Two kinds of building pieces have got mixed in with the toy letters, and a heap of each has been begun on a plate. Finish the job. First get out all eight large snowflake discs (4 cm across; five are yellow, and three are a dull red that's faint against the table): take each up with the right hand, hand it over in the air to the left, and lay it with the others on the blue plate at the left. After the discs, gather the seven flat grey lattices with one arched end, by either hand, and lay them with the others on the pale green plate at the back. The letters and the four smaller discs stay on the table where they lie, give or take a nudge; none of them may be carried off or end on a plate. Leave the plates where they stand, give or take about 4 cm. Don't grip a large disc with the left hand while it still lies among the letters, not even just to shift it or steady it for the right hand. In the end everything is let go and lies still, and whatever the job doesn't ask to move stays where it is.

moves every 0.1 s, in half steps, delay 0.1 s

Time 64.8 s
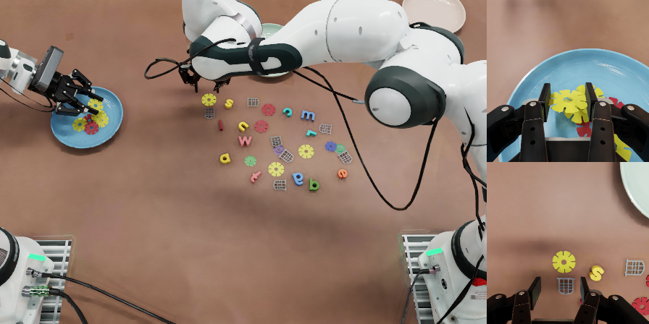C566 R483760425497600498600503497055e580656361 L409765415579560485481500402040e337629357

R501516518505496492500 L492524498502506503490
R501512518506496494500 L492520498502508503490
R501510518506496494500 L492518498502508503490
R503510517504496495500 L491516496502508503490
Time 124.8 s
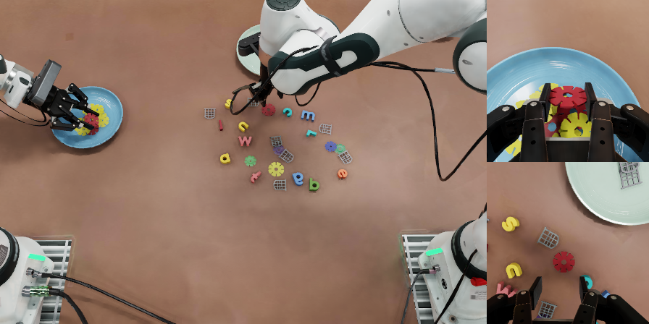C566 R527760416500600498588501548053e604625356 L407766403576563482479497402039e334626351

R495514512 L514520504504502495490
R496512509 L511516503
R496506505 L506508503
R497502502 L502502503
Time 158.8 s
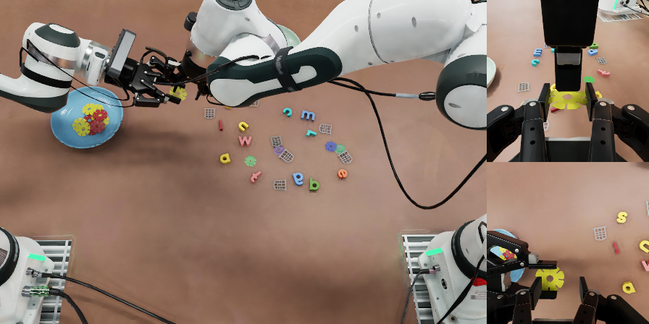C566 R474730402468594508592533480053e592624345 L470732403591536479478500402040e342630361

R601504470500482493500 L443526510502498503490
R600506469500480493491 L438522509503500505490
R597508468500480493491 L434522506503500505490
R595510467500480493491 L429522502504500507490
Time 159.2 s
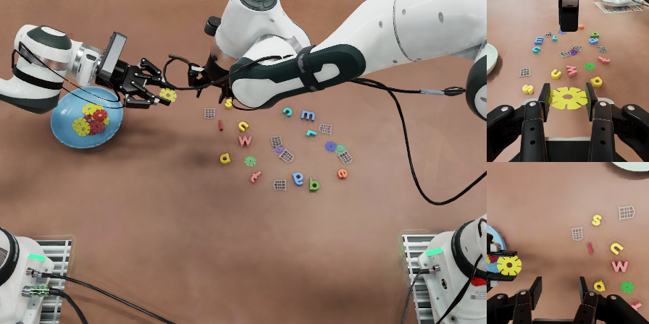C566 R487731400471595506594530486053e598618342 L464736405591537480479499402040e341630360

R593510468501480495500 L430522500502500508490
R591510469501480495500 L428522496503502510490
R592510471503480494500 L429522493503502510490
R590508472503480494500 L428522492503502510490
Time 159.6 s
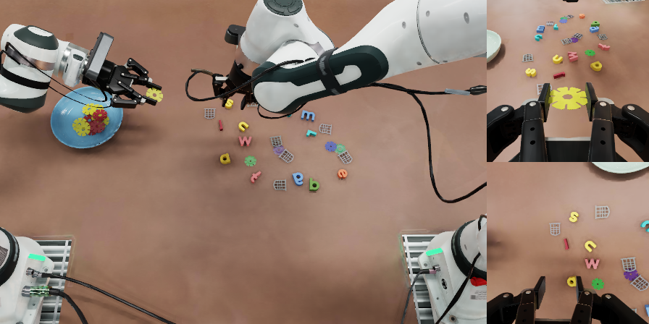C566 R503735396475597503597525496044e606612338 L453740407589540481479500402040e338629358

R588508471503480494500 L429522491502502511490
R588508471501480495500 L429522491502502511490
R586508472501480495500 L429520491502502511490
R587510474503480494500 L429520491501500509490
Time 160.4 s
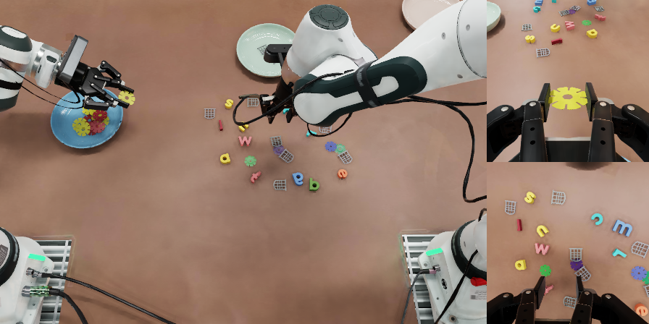C566 R531741389484599500598516514044e615606328 L434746409586548482479500402040e337625353

R582512477504480495500 L434522490502502508490
R583512479504480495500 L435522492502500508490
R581512480503480494500 L436522494502500508490
R582514482503480494500 L436526494502502508490
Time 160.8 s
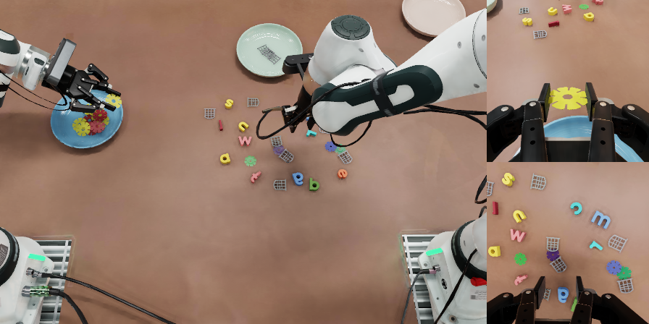C566 R543745386487599499597512522044e618604324 L425750409584551482479499402040e336624351

R580514483505478492500 L436526494502502508490
R580516485506478494500 L440528496504502507490
R580518485506478494500 L442530500504502507490
R581520487506478494500 L444534500503502505490
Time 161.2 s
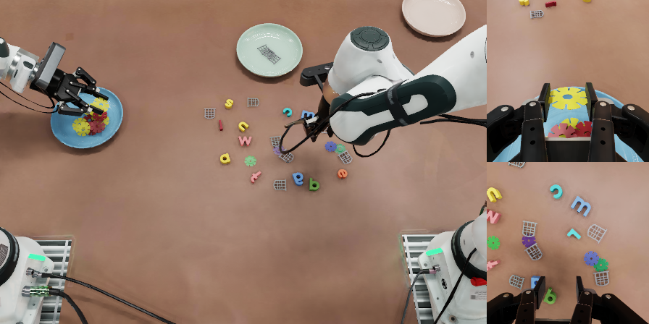C566 R557749382492600498595508530044e621603321 L416754409581556482479499402040e335624350

R577522489505480492500 L449536500505502504490
R554512496504484495500 L467528499
R544512500504484495500 L477530497503504501490
R537512504506484494500 L486534499504504500490
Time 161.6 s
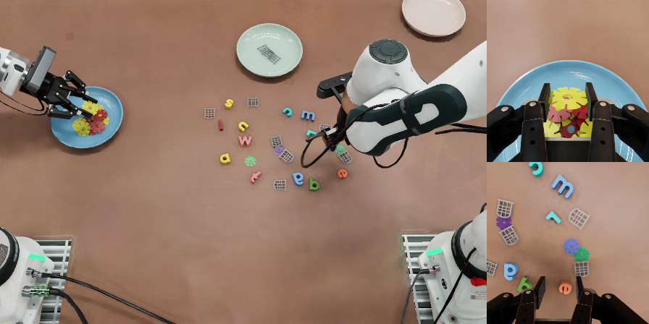C566 R570755378496600498592505538044e622602318 L407759409578560483480498402040e334625350

R536514506506484494500 L488536500
R530512508507486496500 L494536501504502500490
R522512510505486497500 L502536503
R514512512505486497500 L508538505
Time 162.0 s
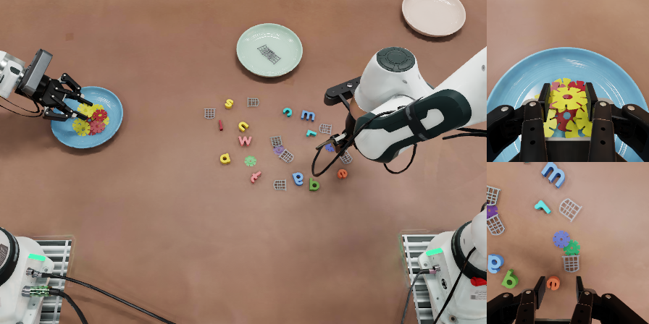C566 R576758376498600498591503541044e623602319 L403761408577561483479498402040e334625350

R510512513504486495500 L510538506
R506514515502488496500 L512538505
R504516514503490498500 L510538506505502497490
R500520516502490499500 L510538506
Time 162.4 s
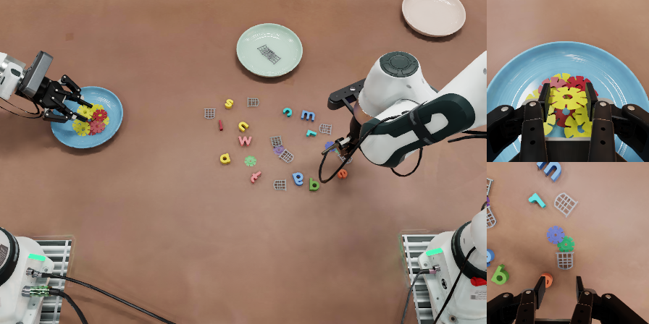C566 R579759376499600499589501545044e623602319 L402763408576562483479498402040e333626351

R499522514502490499500 L510536506
R495520515501492497500 L512532505
R490516515500494500500 L512528505
R488514514 L514526504
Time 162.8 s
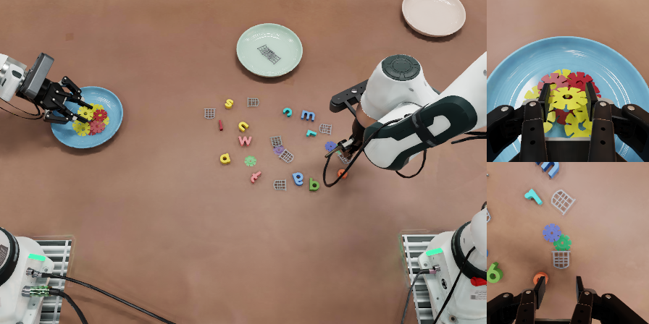C566 R580760376500600500588500547044e623602320 L402765409576563483479498402040e333627352

R486510515 L514524504
R486510515 L514522504
R486510515 L511516503
R488510514 L505508501
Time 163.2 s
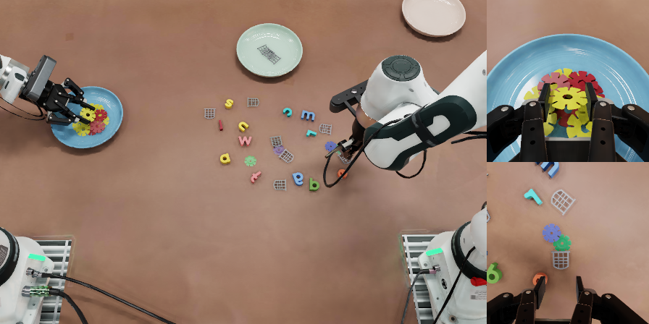C566 R580761376500600500588500547044e623603321 L403767409577562483478500402040e332629353

R488508512
R489504509 L498496501
R491502505 L496494500
R497498502 L496494498
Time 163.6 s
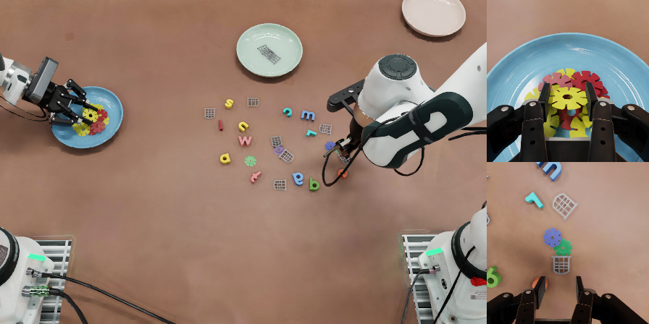C566 R579762377500600500587500549044e622603323 L404769409578561483479500402040e330631354

L498494497
R502496496 L497494495
R502496496 L497494495
R502496496 L497494495
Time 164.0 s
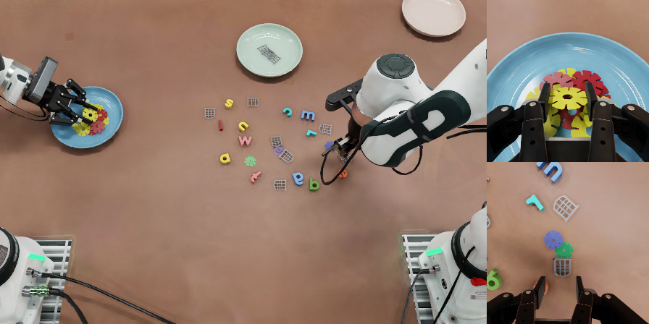C566 R578762378499600500587501548044e622604325 L404769410578561484479501402040e330631354

R502496496 L497494495
R502496496 L497494495
R502496496 L497494495
R502496496 L499496494
R503496498 L500496493
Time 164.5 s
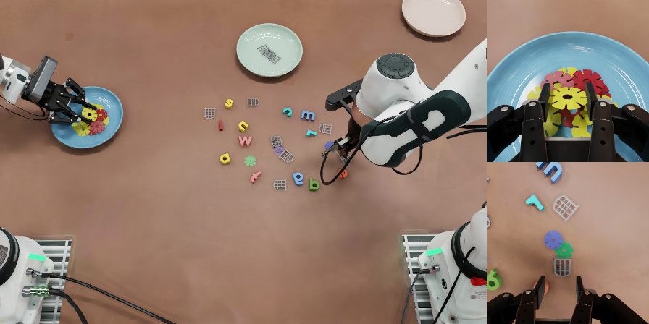C566 R578762378499600500588501548044e622604325 L404768410577561484479501402040e331631354

R503496498 L502498492
R503496498 L501498495
R503496498
R503496498
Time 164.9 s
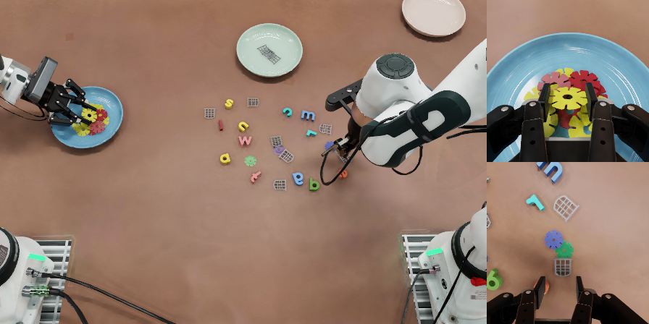C566 R578762378499600500588501548044e622604325 L404768409577562483478501402040e331630354

R503496498
R503496498
R502496499
hold
hold
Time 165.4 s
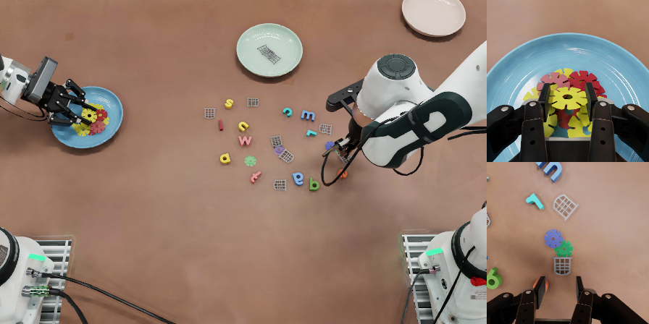C566 R579762377500600500588500548044e622603324 L404768409577562483478501402040e331630354

hold
hold
hold
R498520501 L501500502498500501514
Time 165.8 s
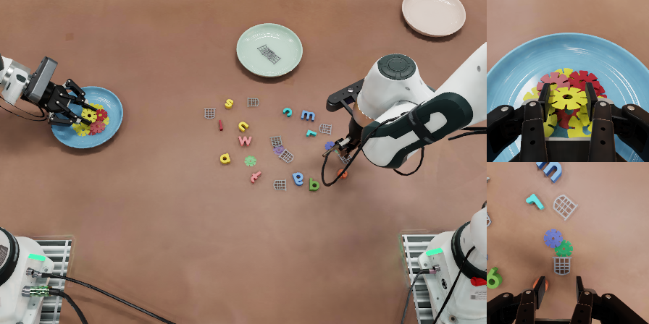C566 R579762377500600500588500548044e622603323 L404768409577562483478501402040e331630354

R498536504 L501500502498500501513
R496548505 L501500502500500500513
R494550506 L501500502500500500509
R492556507
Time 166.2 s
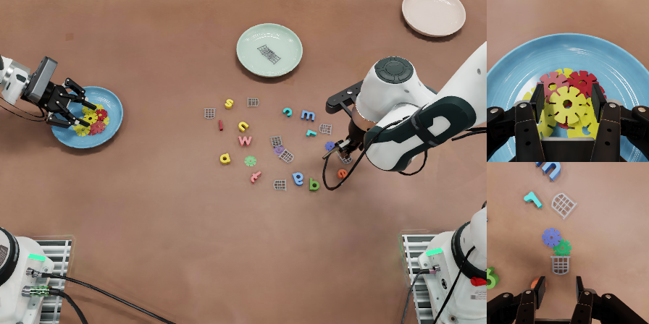C566 R580763377502600502587498549044e622604325 L404768409577561483478500402053e331630353

R490556506
R488552507
R483548507
R482546508498498504500
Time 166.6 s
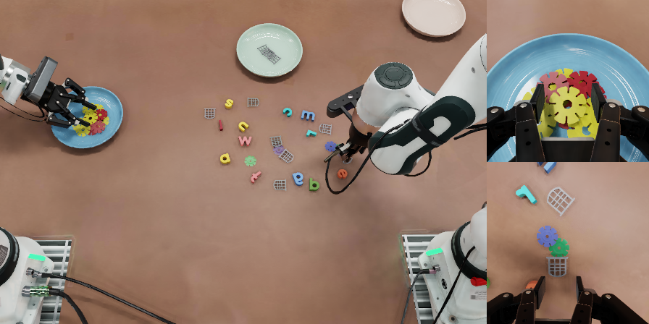C566 R581767377502600501587498548044e621605330 L404768409577561483478500402053e331630353

R480544509
R482540508
R482536508
R483530507
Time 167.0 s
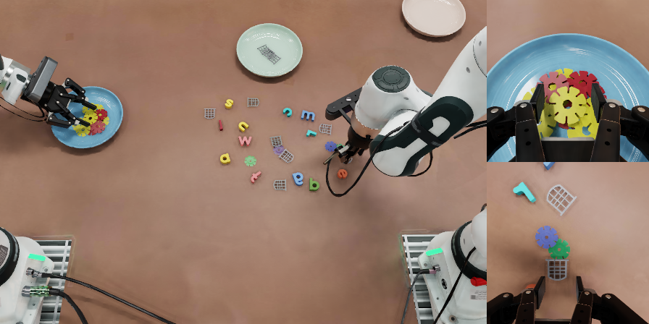C566 R581770377502600501587498549044e620606333 L404768409577561483478500402053e331630353

R485528509
R485526509
R485528509
R487530505
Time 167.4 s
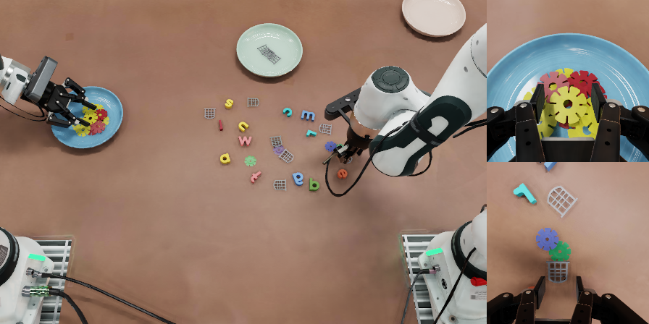C566 R580771378501600502587498549044e619607334 L404768409577561483479500402053e331630353

R493528500
R496522498
R498518497
R498512497
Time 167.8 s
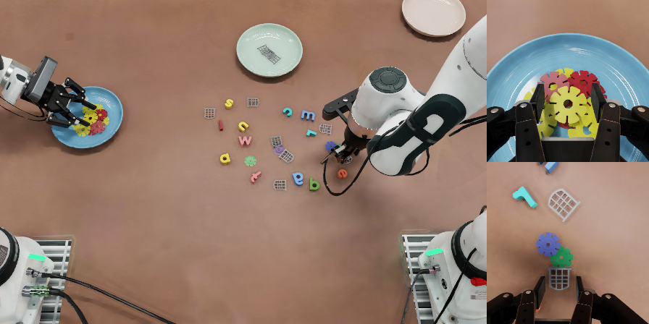C566 R579773378500600501587499549044e618608337 L404768409577561483479500402053e331630353

R498512497
R498510497
R499508498
R499506498
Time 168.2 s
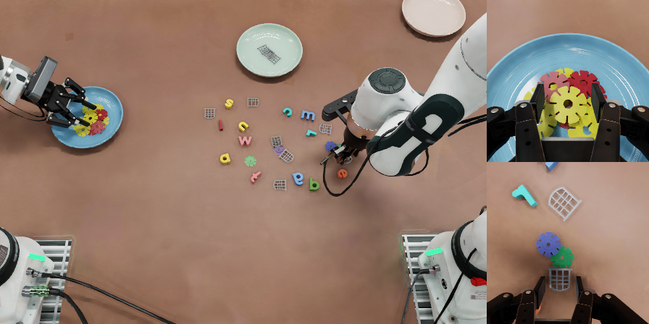C566 R579774378500600501587500549044e617609338 L404768409577561483479500402053e331630353

hold
hold
hold
hold
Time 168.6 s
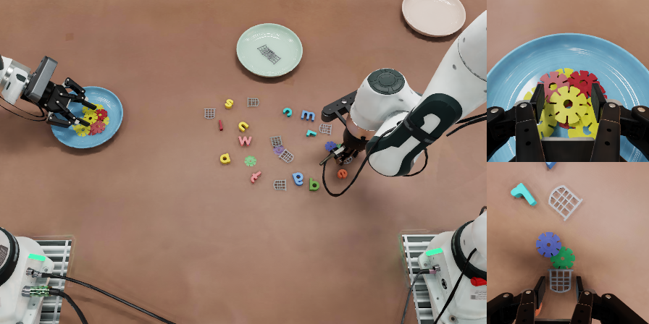C566 R578775378500600500587500549044e617610339 L404768409577562483478500402053e331630354

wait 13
R501498502500500500493
R501498502500500500493
R501498502500500500493
R501498502
R501498502
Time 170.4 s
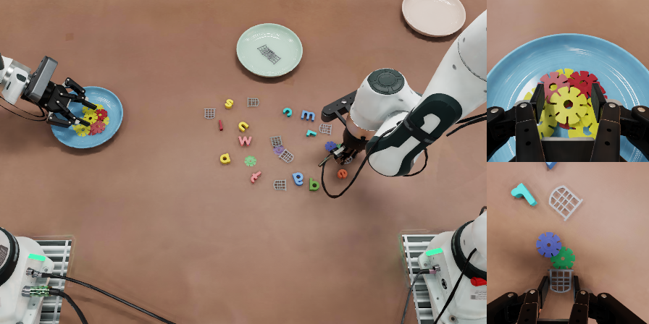C566 R578775378500600500587500549037e617610339 L404768409577562483478500402053e331630354

R501498502
R501498502
R501498502
R502498499
hold
R502498499500500500463
R502498499500500500463
R502498499500500500465
R502498499500500500470
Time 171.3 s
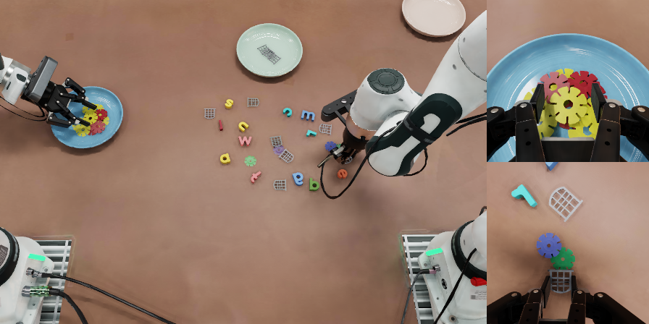C566 R578774378500600500587500549030e617609339 L404768409577562483478500402053e331630354

R503498498500500500470
R503500498499500498470
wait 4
R500482500 L500486500
R498466501 L500472500
R490444518 L497448502
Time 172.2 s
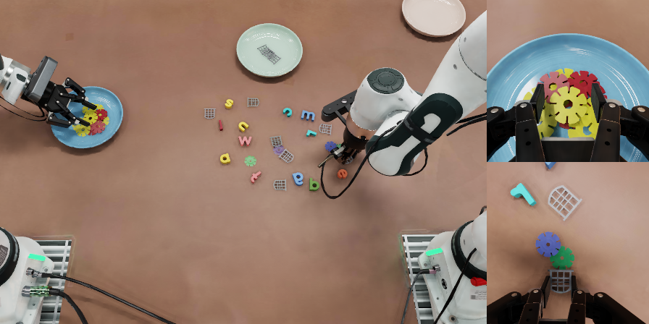C566 R579774378501600500587500549030e617609338 L404768409577561483478500402053e331630353

R484426532503498501490 L492426502
R473428553 L483414503
R463436571504496502490 L477410500
R456450575502494503490 L473418497
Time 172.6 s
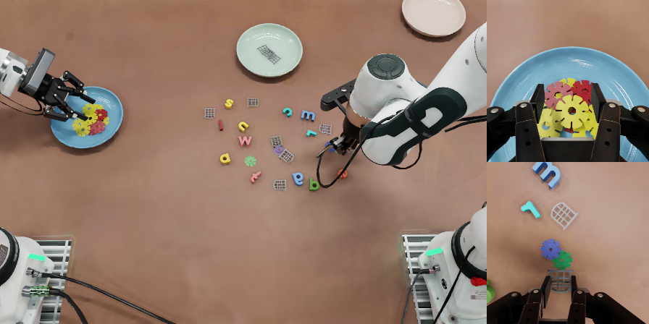C566 R577765382501600501587498549030e620606331 L404760410577561481477500403053e333626351

R448466582500494504490 L471424494
R443480585499494505490 L472430491
R441488584499494505490 L473434490
R438500588496494505490 L470436492
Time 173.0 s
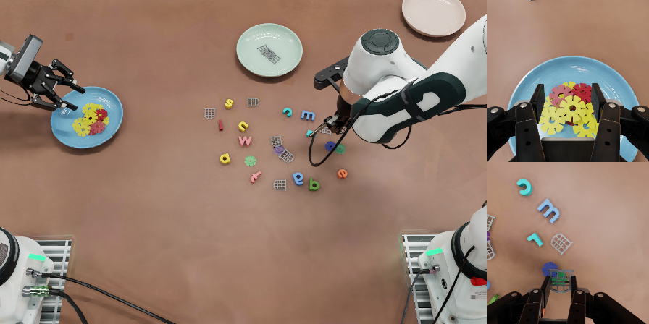C566 R573757392501600504586497551030e621605329 L401751412577561481476500403053e336620346

R435512590496494505490 L466436494
R436520592496494505490 L466436497
R437526598496494505490 L468440501
R439530601497492502490 L469444502
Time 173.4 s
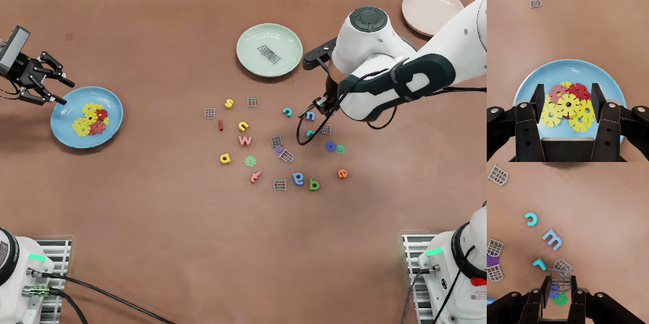C566 R565752403499600506585498552030e620606333 L396743411577561481476499403053e340616341

R442530602498492501490 L473450505
R440532603498492501490 L481464504
R440534603498492501490 L488474503
R441536600498492501490 L494482501
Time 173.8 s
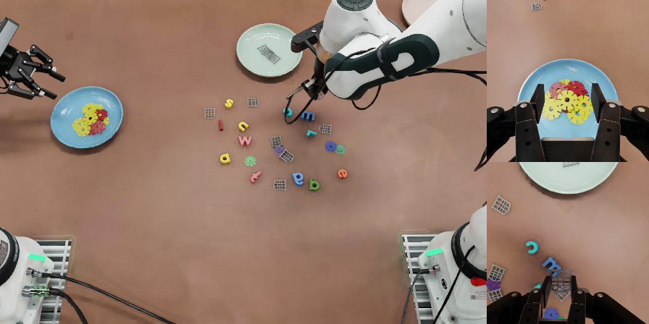C566 R558751417497600506585499553030e617611342 L392737412576562481476499403053e343613337

R439540601500490500490 L498486501
R437542602500490500490 L498486501
R438544599500490500490 L498486501
R436548600500490500490 L497488499
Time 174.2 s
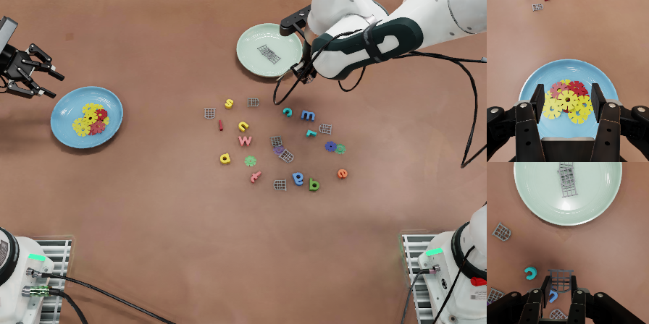C566 R552751428496600507584499555030e615615349 L392737412577562481477499403053e343612337

R437552602500490500490 L496494498
R439554601502492499490 L499498494
R439558601502492499490 L500502493
R439562601501492497490 L501504495
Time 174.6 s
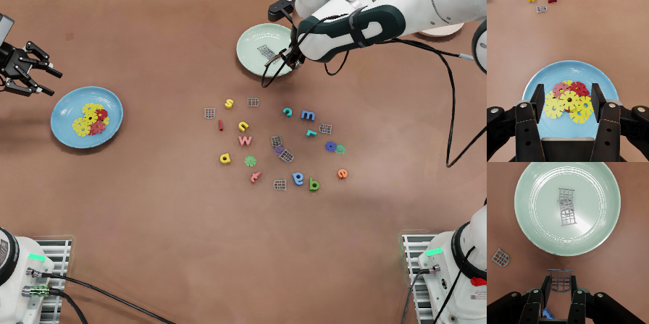C566 R545752440495600508582500557030e612622357 L391735413577561483479500402053e343611336

R440562598501490497490 L501504497
R440568598501490497490
R439572601502490499490
R441576597502490499490
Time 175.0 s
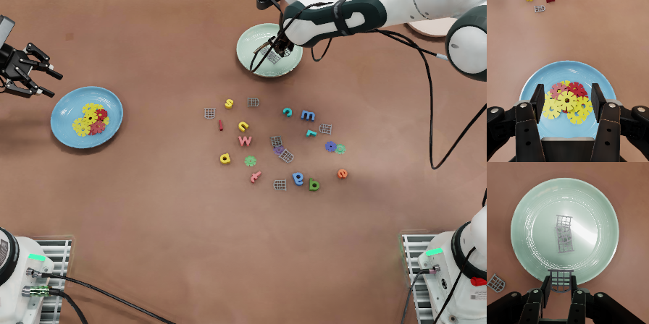C566 R538754454494599509581500559030e607633365 L392735411577561483479499402053e344611335

R443584596503490498490
R444590594503490498490
R450592581503492498490
R456592570503492498490
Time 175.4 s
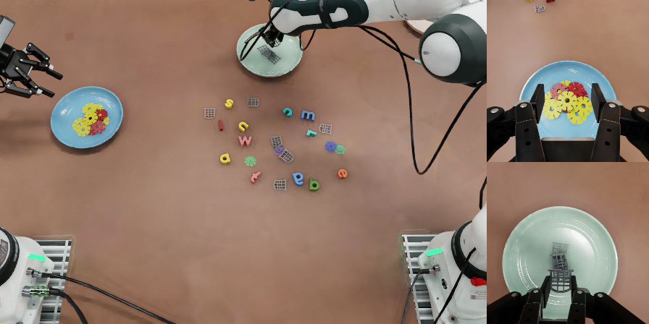C566 R531758466492599510579500561030e603645372 L392735411577561483478499402053e344611335

R464584554502492496490
R472576540502492496490
R480562526504494495490
R486554515504494495490
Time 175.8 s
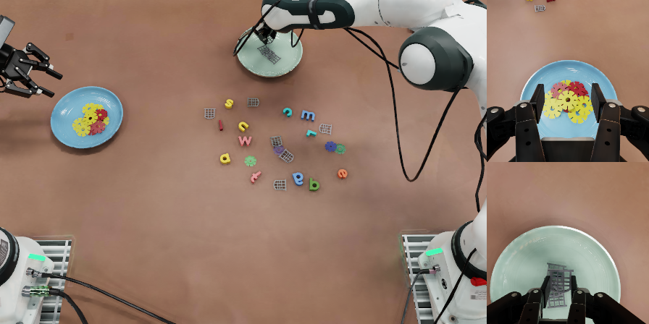C566 R528764472491599510579501562030e600656376 L391735412577562483478500402053e344611335

R491548508501494495490
R491544505501494495490
R492546502501494495514
R492548502501494495514
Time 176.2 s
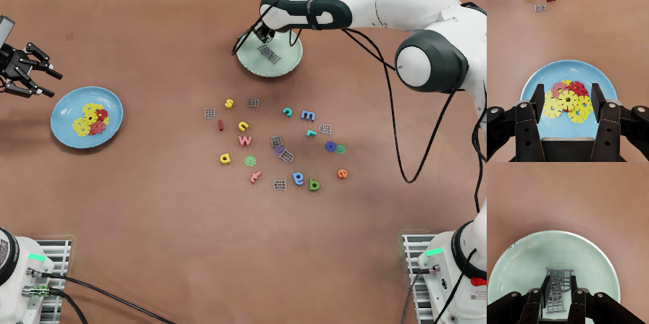C566 R527764474491599510579500562030e599658376 L391735412577562483478500402053e344611335

R493548500501496495514
R494540501501496497508
R497526502
R500510504
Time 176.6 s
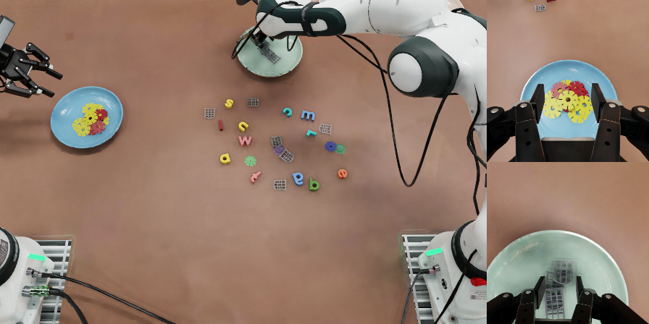C566 R526770474494599511577498564044e597662376 L391735412577562483478500402053e344611335

R503496505
R504490502
R502490499
R503494494
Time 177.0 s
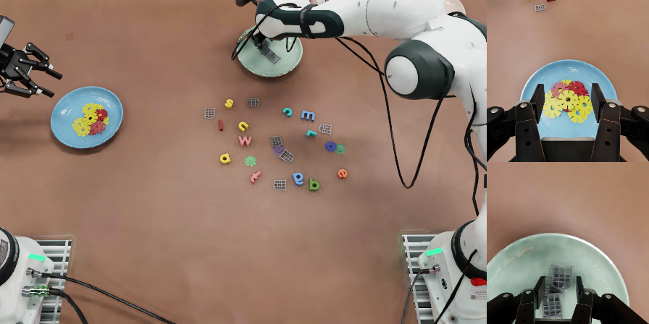C566 R526771475493599511577498564044e597665377 L391735412577562483478500402053e344611335

R503496494
R505480488
R504464484
R507444465
R510432443496498498500
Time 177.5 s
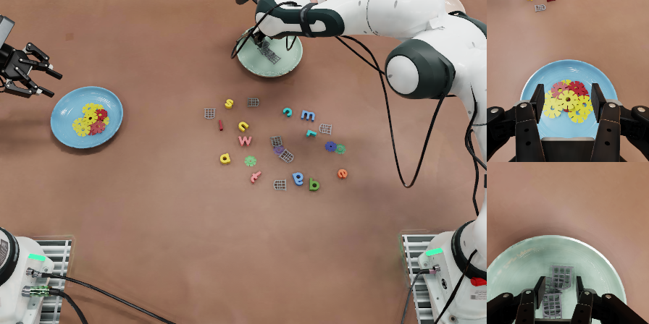C566 R525770476493599512577498564044e597664377 L391735412577562483479500402053e344611335

R516432416494496497500
R519438398494496497500
R524448391494498497500
R527462384495500499500
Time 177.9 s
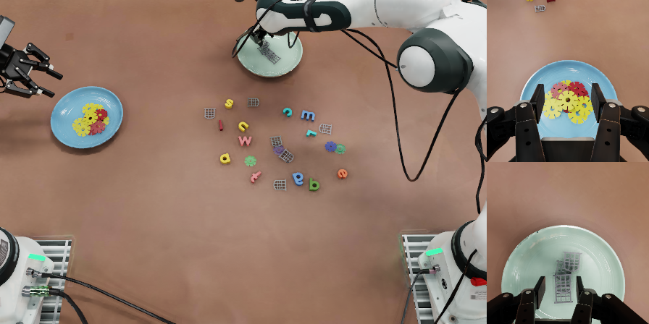C566 R525761470494599511575497566044e598654374 L392735412577561483478500402053e344611336

R528470383495500499500
R528478386
R527480384496502500500
R527482384497502499500
